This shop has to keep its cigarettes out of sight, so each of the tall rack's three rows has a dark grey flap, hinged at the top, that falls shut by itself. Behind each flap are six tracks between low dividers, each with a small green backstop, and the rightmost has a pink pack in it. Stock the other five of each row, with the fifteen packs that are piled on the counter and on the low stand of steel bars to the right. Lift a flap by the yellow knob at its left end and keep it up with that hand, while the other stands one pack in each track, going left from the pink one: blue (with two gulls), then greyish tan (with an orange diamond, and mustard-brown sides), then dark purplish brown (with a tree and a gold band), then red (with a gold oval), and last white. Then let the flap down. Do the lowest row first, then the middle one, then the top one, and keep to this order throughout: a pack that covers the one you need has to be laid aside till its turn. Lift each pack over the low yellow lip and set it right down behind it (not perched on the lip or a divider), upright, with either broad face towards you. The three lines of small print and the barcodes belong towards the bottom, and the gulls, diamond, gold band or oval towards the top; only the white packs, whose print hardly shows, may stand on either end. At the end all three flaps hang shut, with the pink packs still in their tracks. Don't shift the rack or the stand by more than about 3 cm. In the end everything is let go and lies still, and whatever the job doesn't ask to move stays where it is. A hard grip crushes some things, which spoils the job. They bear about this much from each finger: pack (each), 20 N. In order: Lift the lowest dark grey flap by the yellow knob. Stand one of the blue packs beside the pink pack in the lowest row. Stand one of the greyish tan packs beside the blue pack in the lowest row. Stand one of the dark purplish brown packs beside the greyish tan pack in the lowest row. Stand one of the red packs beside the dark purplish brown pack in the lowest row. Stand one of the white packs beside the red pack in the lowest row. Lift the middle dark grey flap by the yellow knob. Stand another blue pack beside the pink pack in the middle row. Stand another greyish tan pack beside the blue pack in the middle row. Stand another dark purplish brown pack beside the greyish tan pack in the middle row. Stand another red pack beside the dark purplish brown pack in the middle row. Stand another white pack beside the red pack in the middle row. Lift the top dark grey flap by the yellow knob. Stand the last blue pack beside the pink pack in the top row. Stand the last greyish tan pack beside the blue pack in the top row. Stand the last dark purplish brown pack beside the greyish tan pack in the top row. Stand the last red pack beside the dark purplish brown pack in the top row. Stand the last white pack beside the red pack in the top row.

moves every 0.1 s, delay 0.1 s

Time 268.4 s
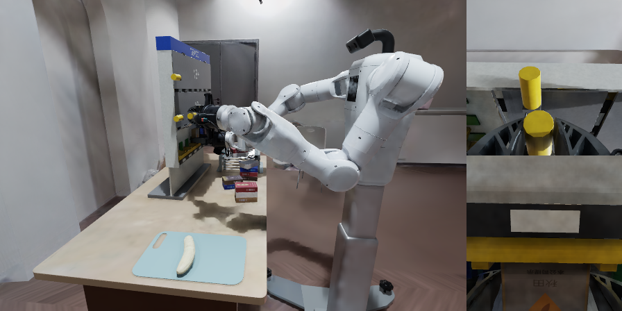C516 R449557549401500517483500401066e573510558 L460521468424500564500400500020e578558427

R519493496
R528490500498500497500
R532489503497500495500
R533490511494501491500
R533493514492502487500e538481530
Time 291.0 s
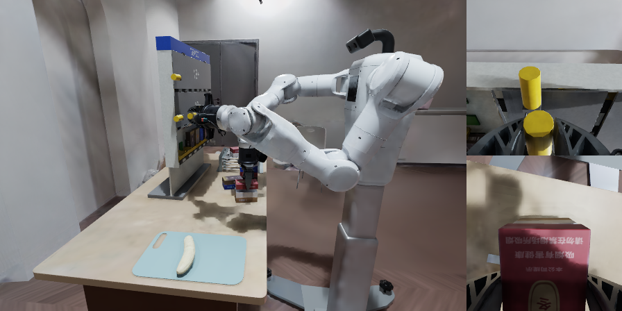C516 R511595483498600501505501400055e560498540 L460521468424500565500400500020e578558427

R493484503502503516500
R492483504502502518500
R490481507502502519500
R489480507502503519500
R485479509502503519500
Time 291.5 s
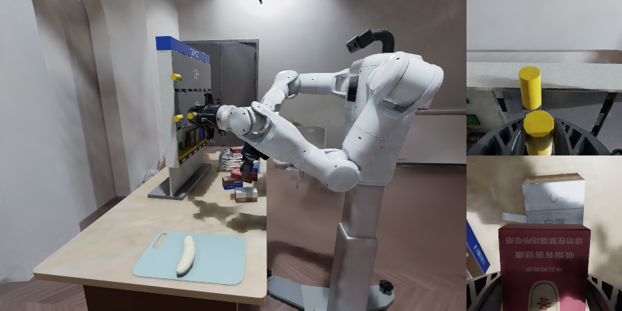C516 R506587485470595505499504400055e562494547 L460521468424500565500400500020e578558427

R484478509502502519500
R481477511502503520500e506501509
R480476511502503520500e505502508
R478478512501502519500
R476477514502502519500
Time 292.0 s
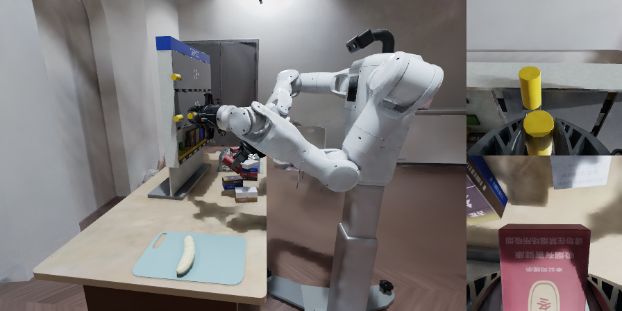C516 R495574491435575511491506401055e565493551 L460521468424500565500400500020e578558427

R473477517502502519500
R471477517501502519500
R470479518501502518500
R471481516501502518500
R481488511501501512500
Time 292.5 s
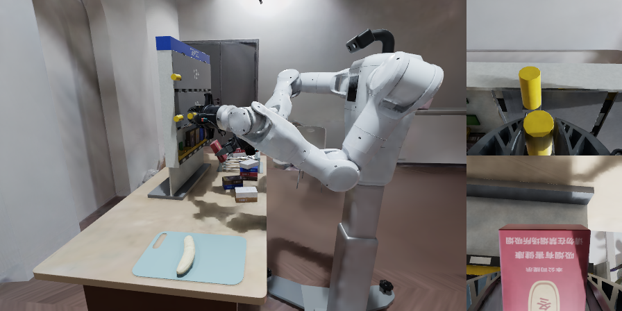C516 R480561499414548515486505401055e566493552 L460521468424500565500400500020e578558427

R481490510501500512500
R474484512501500517500
R483492510501501511500
R486495507501501510500
R482490507501500514500
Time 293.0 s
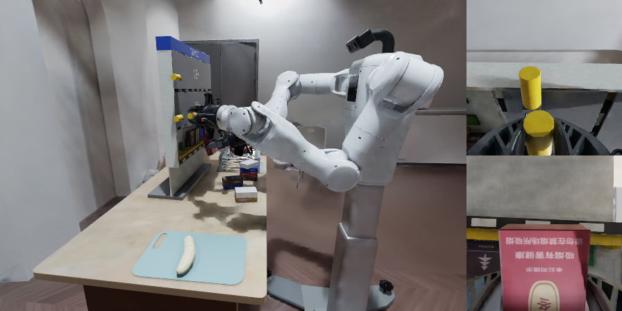C516 R470555505405526517484503401055e565496551 L460521468424500565500400500020e578558427

R486494508501500511500e499514497
R489496506501500510500e499514497
R489495506500501511500
R490497505500501509500
R492499502500500505500
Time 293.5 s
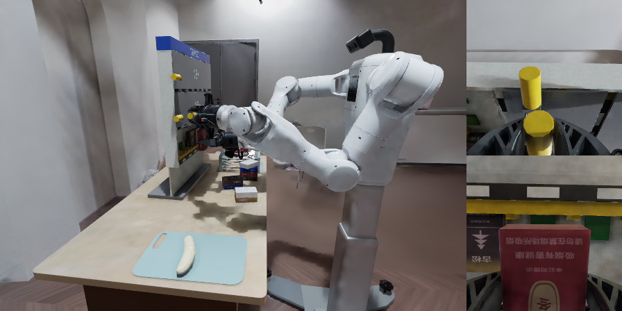C516 R463551508402505517483500401055e564502549 L460521468424500565500400500020e578558427

R493499501
R493499500
R492498500500500502500
R492498500
R493498499
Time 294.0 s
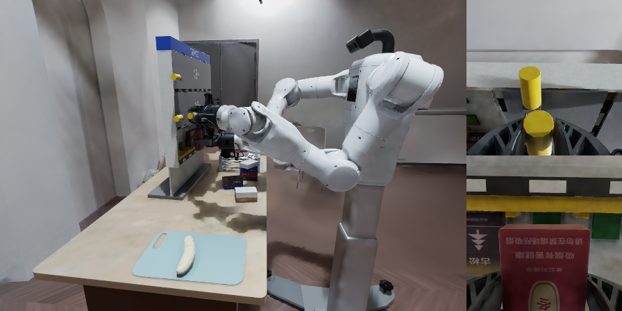C516 R459551510402501518482500402055e564503547 L460521468424500565500400500020e578558427

R496498499
R499499498
R500500498
R500500498
R500499498
R500499498
R500499498
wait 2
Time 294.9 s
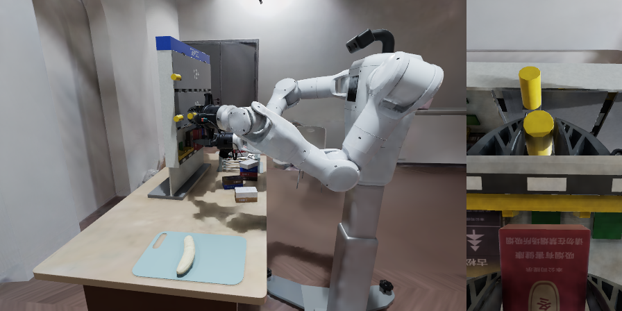C516 R458550510402501517483500402055e563504546 L460521468424500565500400500020e578558427

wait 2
R492499501
R485499501500499501500
R480500503
R479502505
R480501505
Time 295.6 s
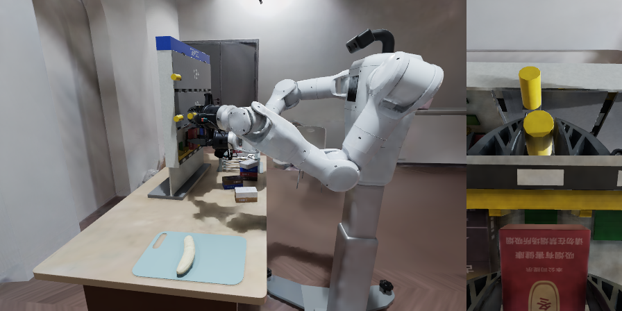C516 R452550510401500516484500401055e562505544 L460521468424500565500400500020e578558427

R482501505
R485501504
R488501504
R492503503
R495505502
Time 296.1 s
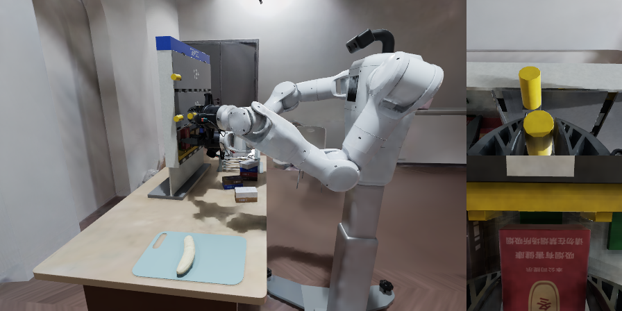C516 R444550512401500516484500401055e561508541 L460521468424500565500400500020e578558427

R498508501
R500510501
R500508501
R500507501
R500507501
